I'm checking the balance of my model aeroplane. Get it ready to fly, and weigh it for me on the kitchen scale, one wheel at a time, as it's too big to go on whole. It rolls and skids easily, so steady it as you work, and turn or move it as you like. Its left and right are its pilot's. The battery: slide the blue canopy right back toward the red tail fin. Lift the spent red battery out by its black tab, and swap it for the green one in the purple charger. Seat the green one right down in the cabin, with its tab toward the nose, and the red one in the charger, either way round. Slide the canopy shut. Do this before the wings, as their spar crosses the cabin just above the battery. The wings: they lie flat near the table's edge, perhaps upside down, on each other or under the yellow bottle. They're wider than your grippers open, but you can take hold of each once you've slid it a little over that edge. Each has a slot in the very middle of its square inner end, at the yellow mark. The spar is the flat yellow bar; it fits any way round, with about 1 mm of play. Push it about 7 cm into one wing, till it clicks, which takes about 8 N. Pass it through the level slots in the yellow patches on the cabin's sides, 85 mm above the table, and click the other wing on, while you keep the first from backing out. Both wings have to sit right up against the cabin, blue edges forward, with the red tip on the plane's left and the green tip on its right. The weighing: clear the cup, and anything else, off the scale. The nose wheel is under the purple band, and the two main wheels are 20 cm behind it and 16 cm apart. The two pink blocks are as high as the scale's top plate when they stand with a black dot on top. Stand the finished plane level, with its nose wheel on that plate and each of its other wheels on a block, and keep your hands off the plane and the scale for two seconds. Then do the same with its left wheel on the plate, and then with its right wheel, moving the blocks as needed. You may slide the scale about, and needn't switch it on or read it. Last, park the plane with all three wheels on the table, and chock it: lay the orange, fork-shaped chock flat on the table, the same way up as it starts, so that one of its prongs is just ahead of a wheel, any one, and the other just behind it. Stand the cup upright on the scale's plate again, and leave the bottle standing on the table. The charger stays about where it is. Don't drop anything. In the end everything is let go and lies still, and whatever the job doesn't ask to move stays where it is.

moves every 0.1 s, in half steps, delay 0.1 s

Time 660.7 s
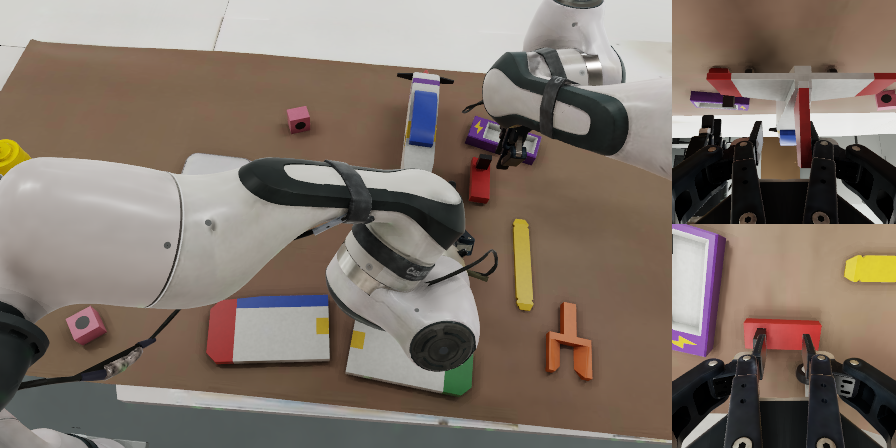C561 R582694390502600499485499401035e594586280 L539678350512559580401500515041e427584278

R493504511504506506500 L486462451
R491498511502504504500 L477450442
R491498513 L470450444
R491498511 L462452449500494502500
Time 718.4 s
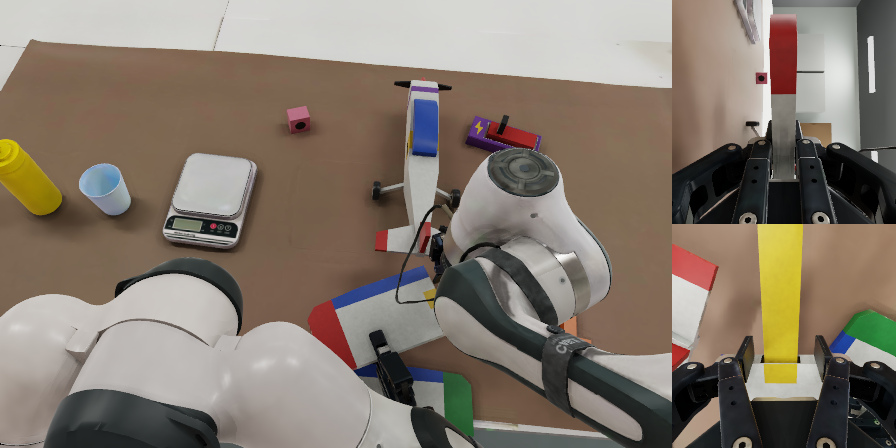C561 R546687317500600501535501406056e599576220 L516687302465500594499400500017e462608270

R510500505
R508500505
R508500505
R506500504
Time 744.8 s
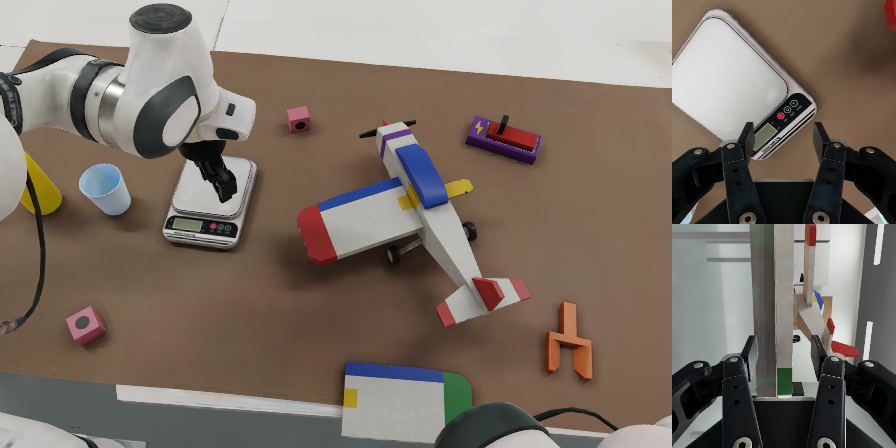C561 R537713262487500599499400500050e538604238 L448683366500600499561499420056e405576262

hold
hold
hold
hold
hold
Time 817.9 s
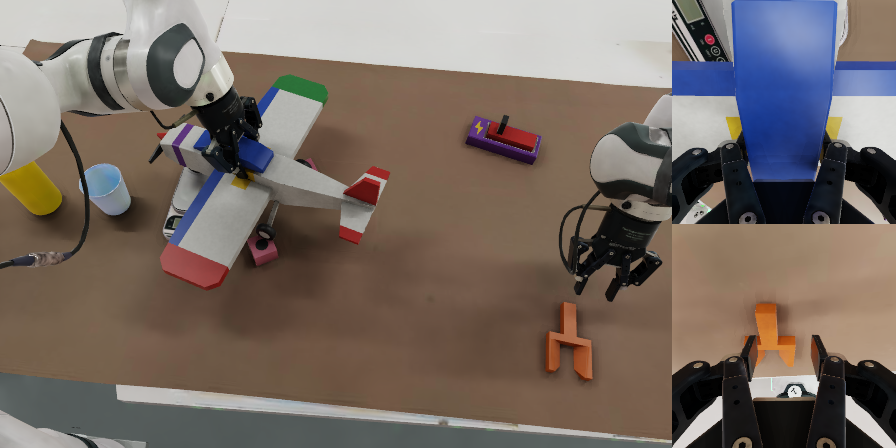C561 R612700324489587453598501478050e604576256 L463683378527596488538500592057e407579279

L496496498500500500460
L496496498500500500460
L498496498
L500496498
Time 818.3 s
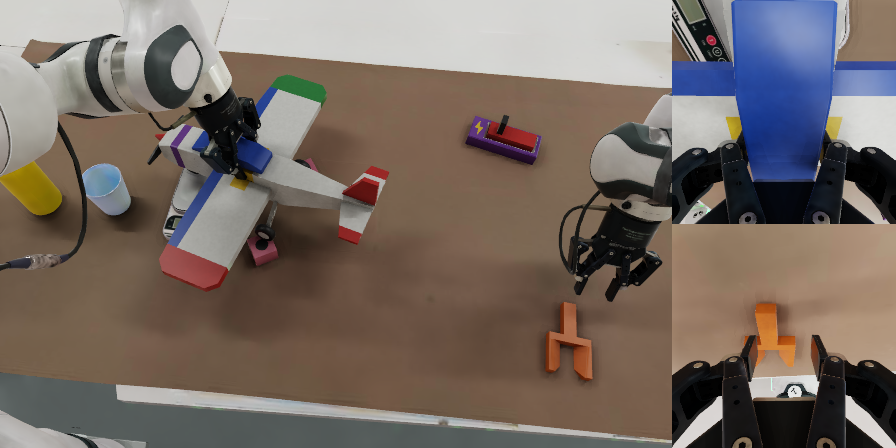C561 R612700324489587453598501478050e604576256 L462683377527596489538500593057e407579278

L500496498
L500496498
L500496498
L500496500
L500496500
L500496502
L500496502
L500496502
L500496502
L500496502
L500496502
L500496502
L500496502
L500496502
L500496502
L500496502
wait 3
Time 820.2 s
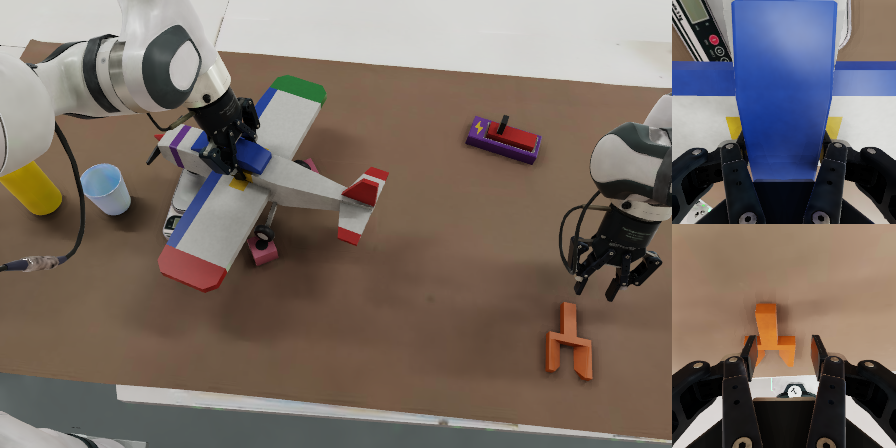C561 R612700324489587453598501478050e604576256 L462682377527596488538500592057e407579277

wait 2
L500478502
L500458502
L500450500500508500490
L500450500500518502490
L500468498500540502490
L498486498502560504490
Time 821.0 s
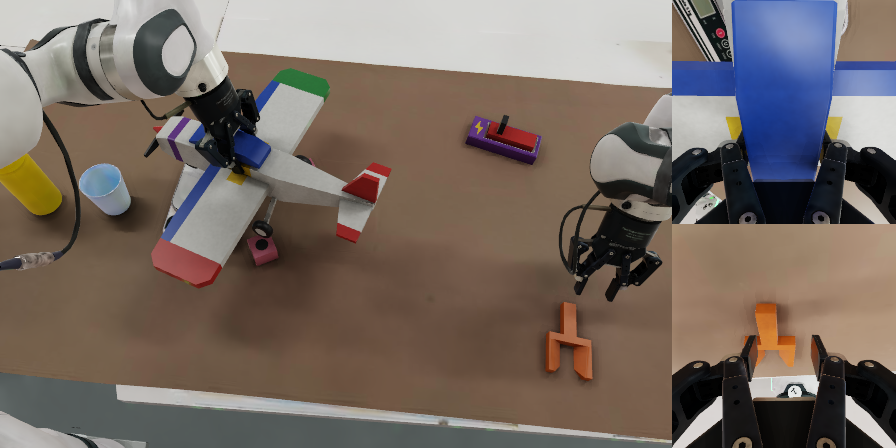C561 R612700324489587453598501478050e604576256 L463674375528595486545500589057e406579276

L496500502502576504490
L496508506502584504490
L501514512500588504490
L503516518500588506490
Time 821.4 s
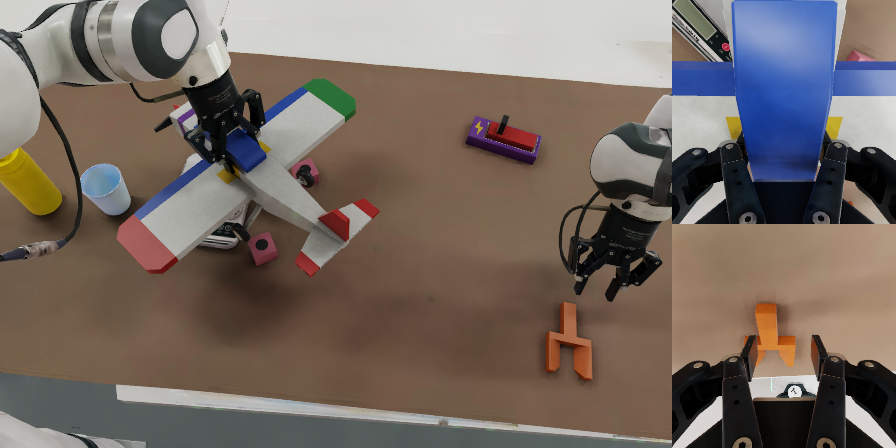C561 R612700324489587453598501478050e604576256 L461672372521595477576499565057e407579278

L504518520500588506490
L504516520500590506490
L503514518500590504490
L503512518500590504490
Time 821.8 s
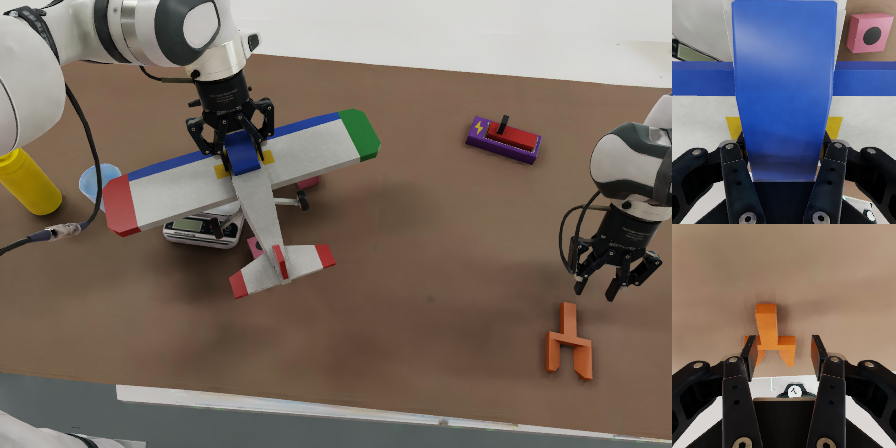C561 R612700324489587453598501478050e604576256 L461673371509595471597499525057e410581283

L503512516502590504490
L503512516502590504490
L503512514502590506490
L503512512500590506490
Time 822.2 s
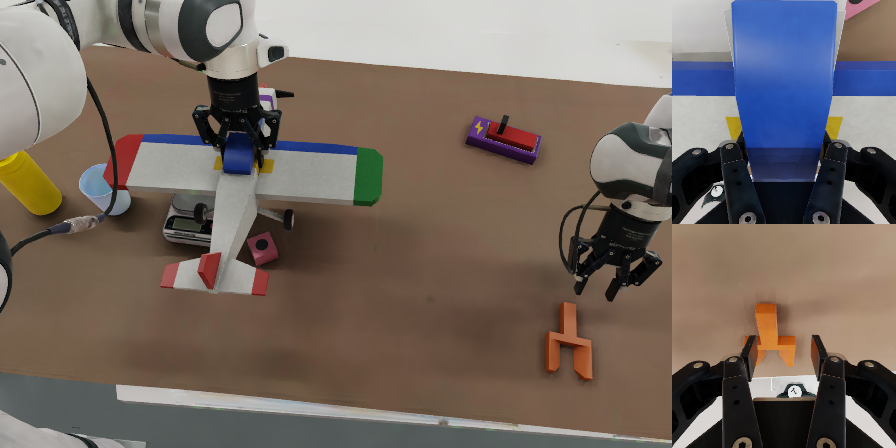C561 R612700324489587453598501478050e604576256 L461673371496596471598498481057e412582285

L505512510500588506490
L505512510500586506490
L505516510500572504490
L505518508500560504490
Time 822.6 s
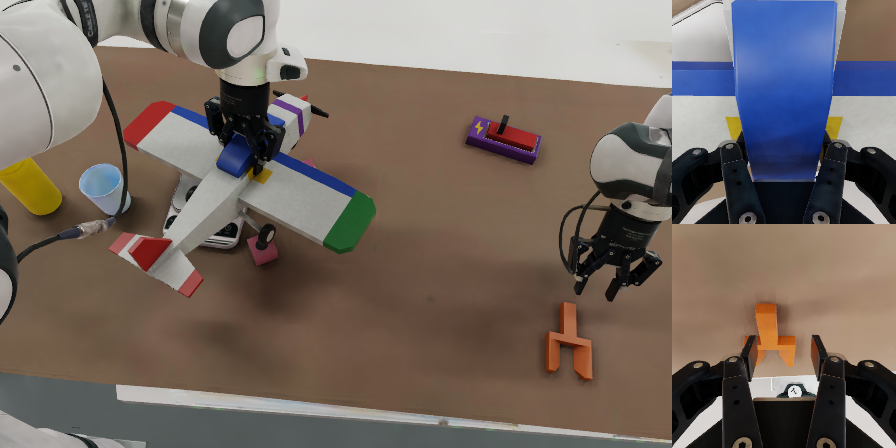C561 R612700324489587453598501478050e604576256 L461673370485596475582498442057e413583285

L503534508500538506490
L501548508502524506490
L501548510502512506490
L501540512502510504490
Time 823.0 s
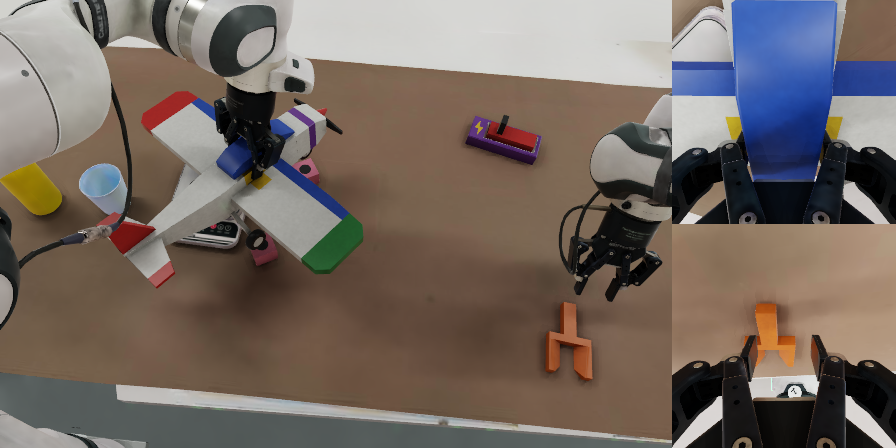C561 R612700324489587453598501478050e604576256 L461675370482596477573498432057e414583285

L501530512504508504490
L501522514504508504490
L501518514504506504490
L501518512504506504490
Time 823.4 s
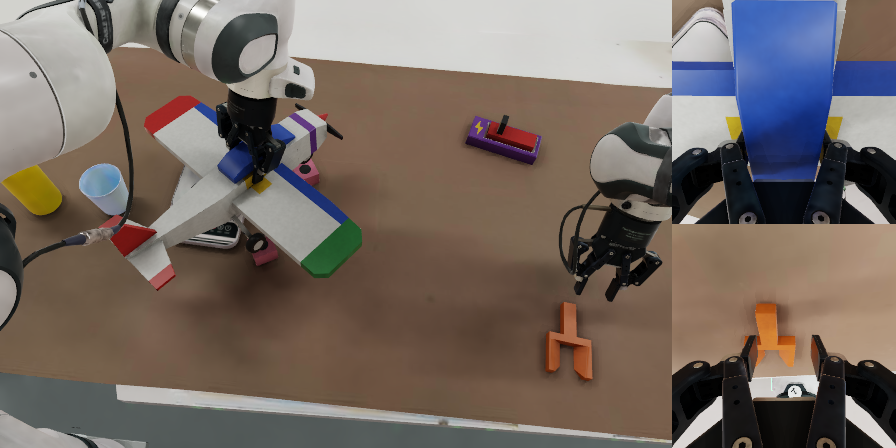C561 R612700324489587453598501478050e604576256 L461676370481595477573498431057e414583286

L503518510504506504490
L502514506
L502508504
hold
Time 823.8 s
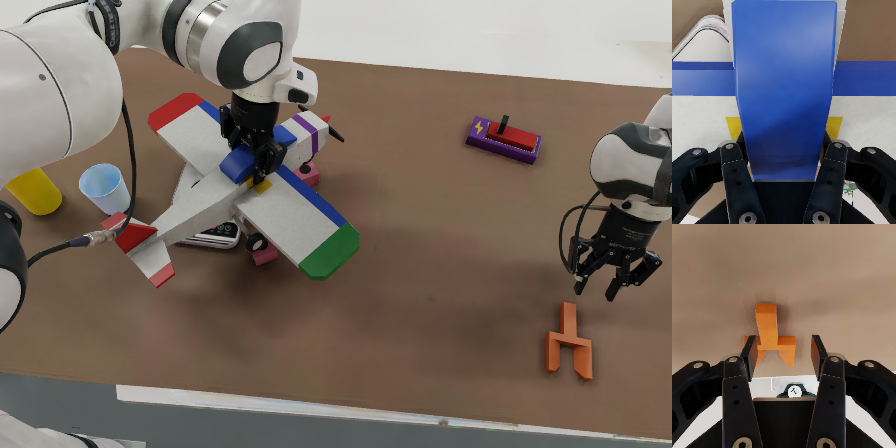C561 R612700324489587453598501478050e604576256 L462679371479596479571500429057e415583286

L496498502
L496496502
L498496502
L500496500
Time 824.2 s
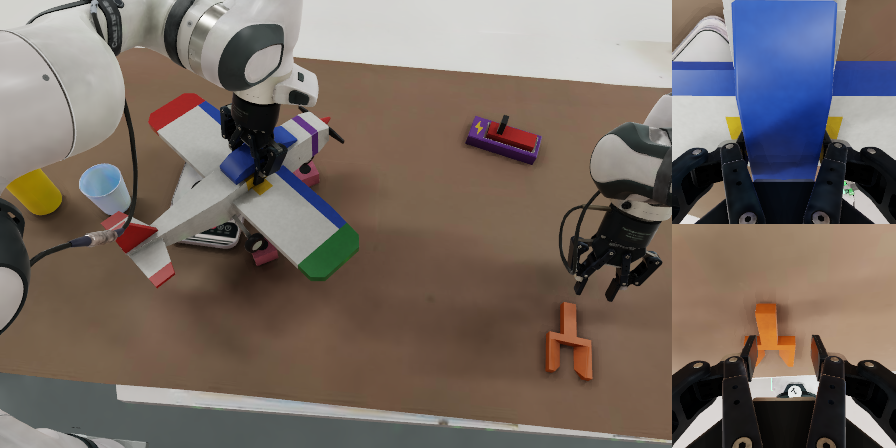C561 R612700324489587453598501478050e604576256 L461679372479596479571500430057e415584287

L502496500
L502496500
L500496500
L500496500
hold
L504502502
L506510504
L506516504
L506522502
L504522502
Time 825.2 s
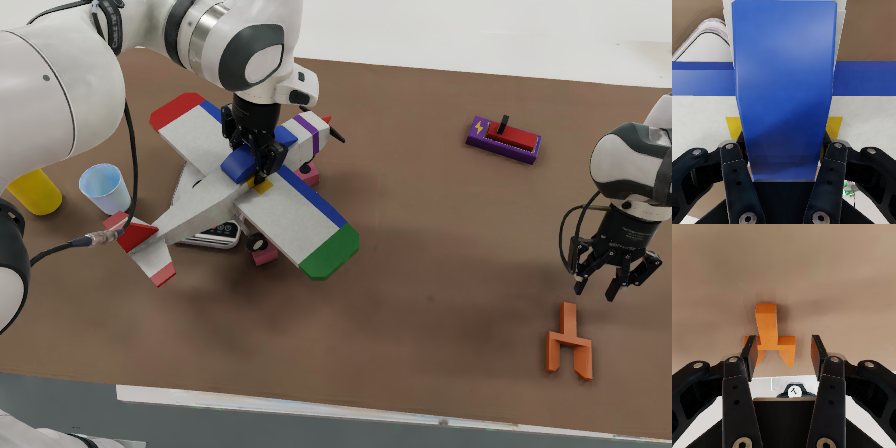C561 R612700324489587453598501478050e604576256 L462679372479596480571500429057e415584287

L502520500
L500518500
L500514498
L500514498
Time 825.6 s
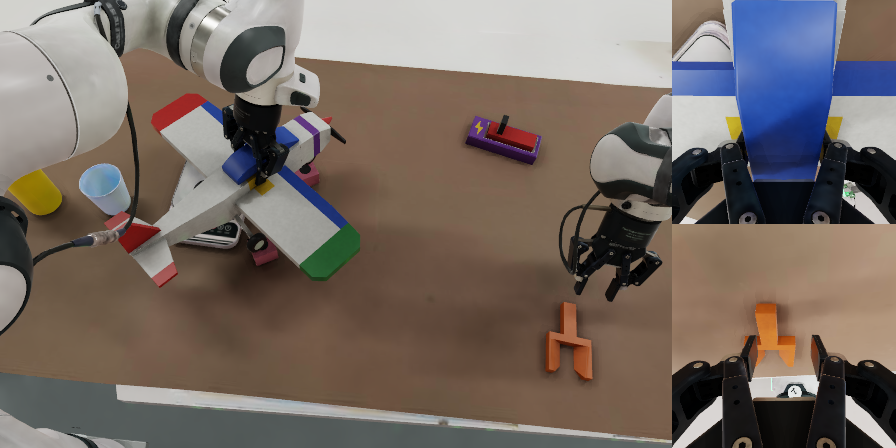C561 R612700324489587453598501478050e604576256 L462680372479596480571500429057e415584287

L500514498
L500512498498498500531
L500510500498498500531
L500506500498498500531
L500504500500498500522
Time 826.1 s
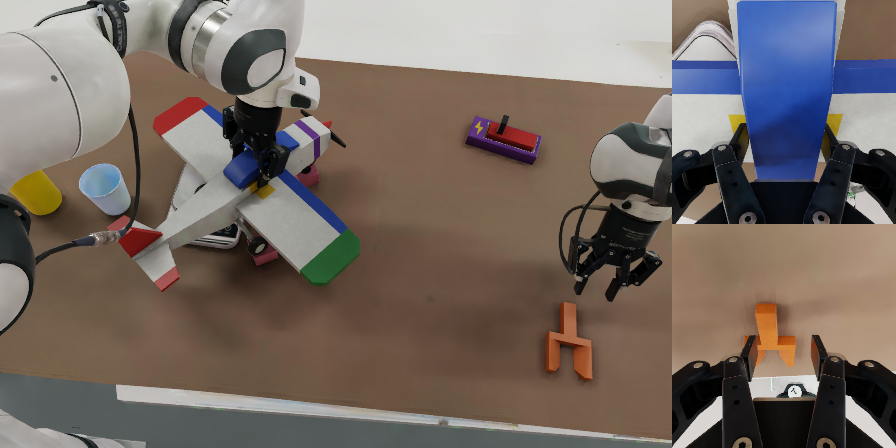C561 R612700324489587453598501478050e604576256 L462681372479596479571500429079e416584287

L500504500500498500510
L500504498
L500504498
L500504498
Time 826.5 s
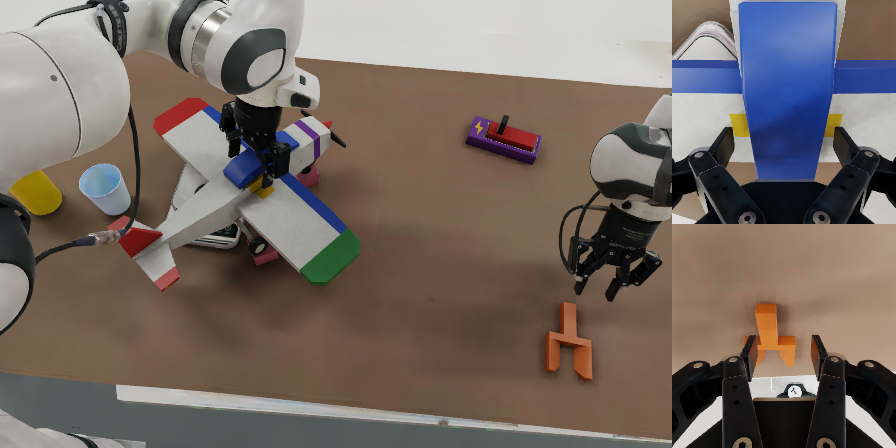C561 R612700324489587453598501478050e604576256 L462681372479596479571500429088e415584287

L500504498
L500504498
L500504498
L500504498
L500504498
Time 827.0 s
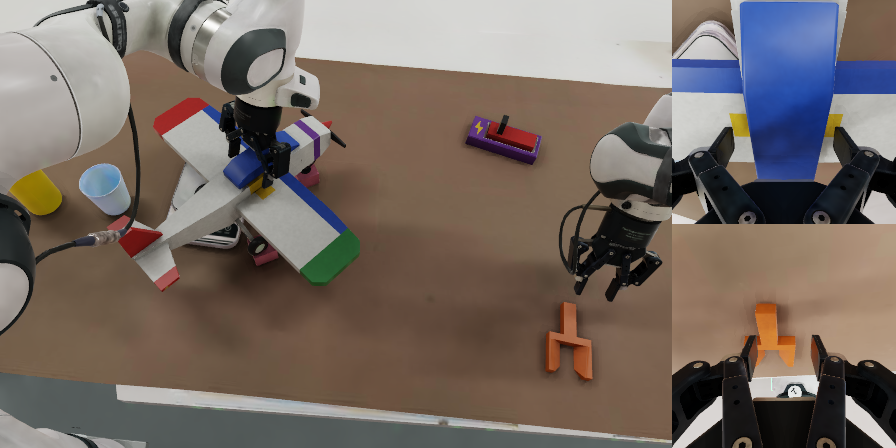C561 R612700324489587453598501478050e604576256 L462681372479596479571500430088e415584287

L500504498
L500504498
hold
hold
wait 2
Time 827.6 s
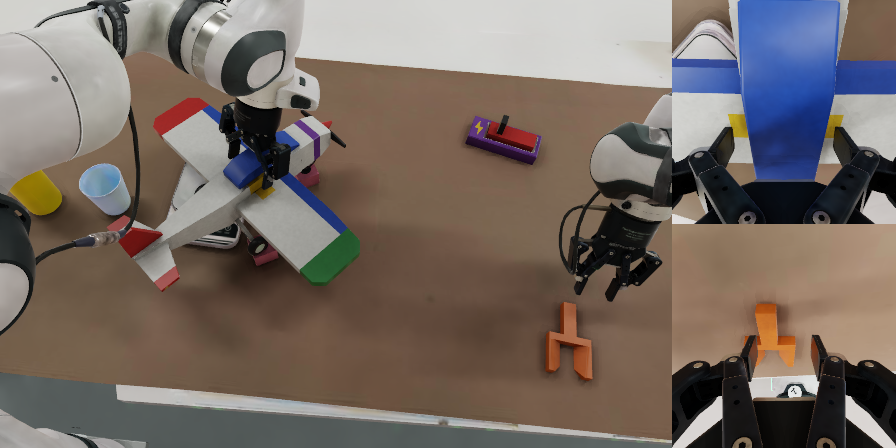C561 R613700324489587453598501478050e604576256 L462682372479596479571500430088e416584287

hold
L507472508
L513446513
L519416519
L524394520
L519406515
L515428509
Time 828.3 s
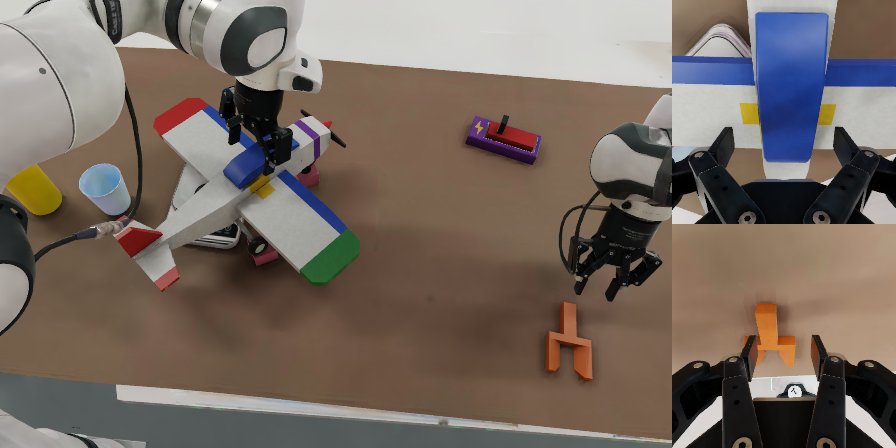C561 R613700324489587453598501478050e604576256 L464670375480596481571501430088e416584287

L510460503
L508480499
L506490498
L506492498
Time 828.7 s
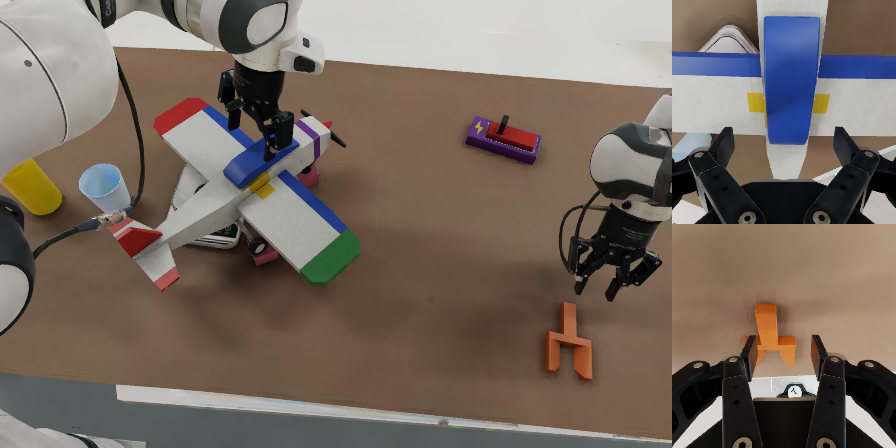C561 R613700324489587453598501478050e604576256 L464666375480596481572501430088e416584288

L508492499
L508494501
L506498502
hold
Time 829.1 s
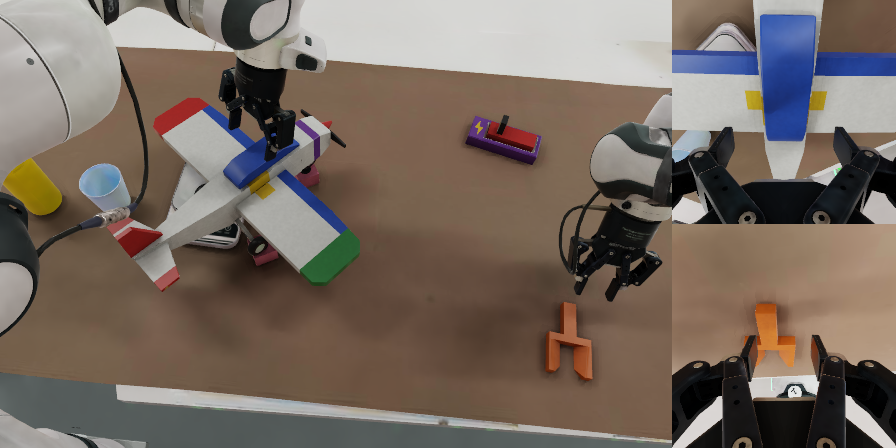C561 R613700324489587453598501478050e604576256 L465665375479596479571501430088e416585288

hold
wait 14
L496516494
L491536491
L487560485
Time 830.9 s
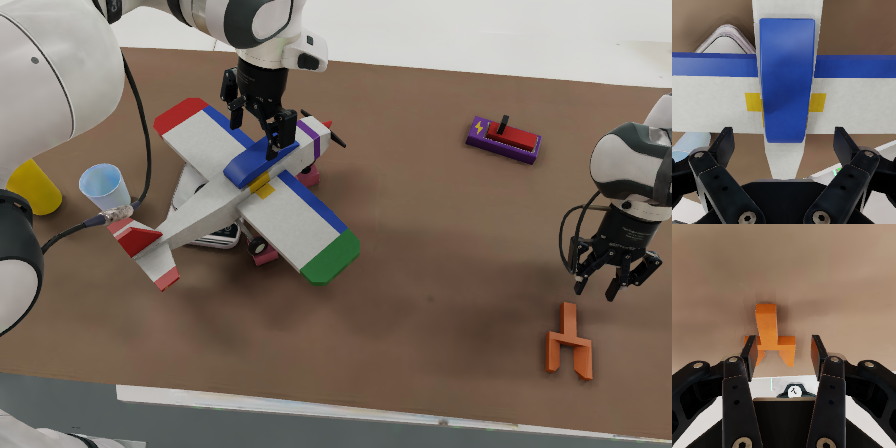C561 R613700324489587453598501478050e604576256 L465666375479595479571500430088e416585289

L483578481
L482580479
L482570479
L485554481
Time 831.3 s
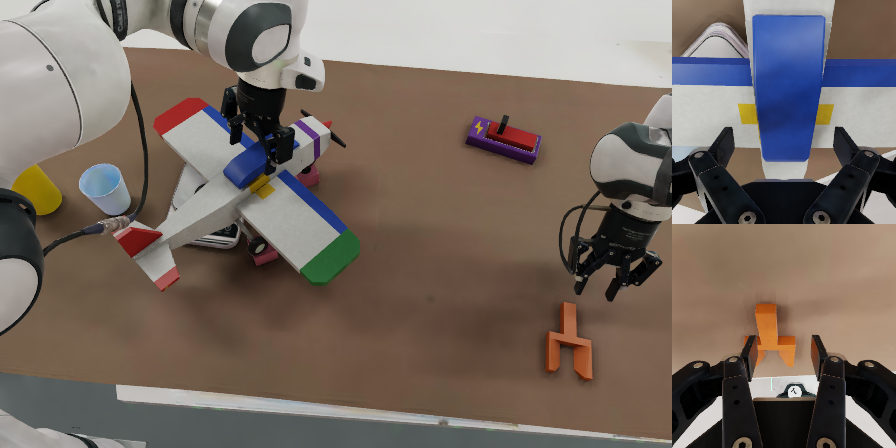C561 R613700324489587453598501478050e604576256 L463677373478595478571500430088e416585289

L485540483
L489524487
L491514491
L493506492
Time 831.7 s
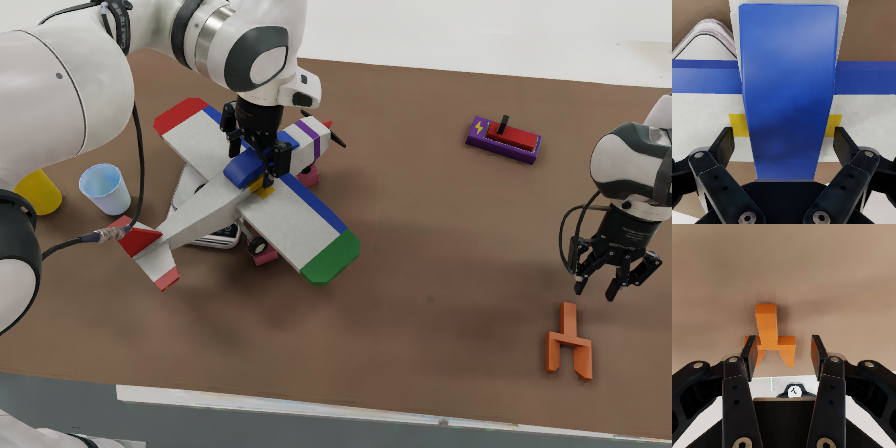C561 R613700324489587453598501478050e604576256 L462681372478595478571500430088e416585288

L496504494
L496504496
L496502496
L496502498500502500460
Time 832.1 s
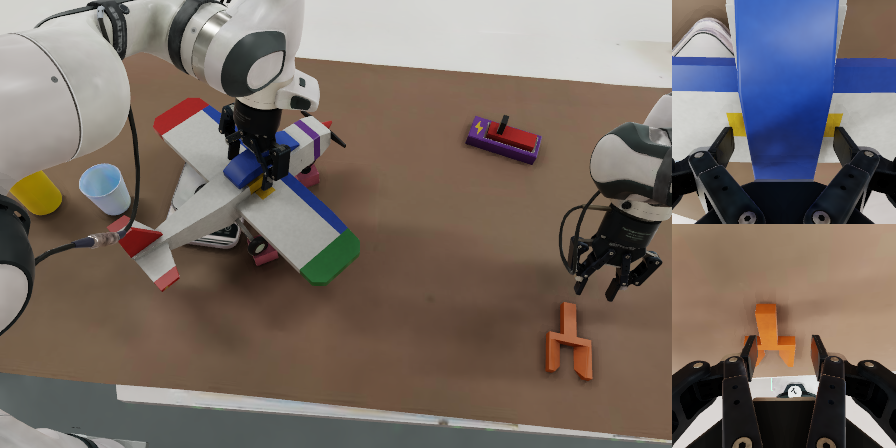C561 R613700324489587453598501478050e604576256 L461682371479596479571500430088e415584287

L500502500500502500460
L502502502498502500460
L502500502498502500460
L500500504500502500460
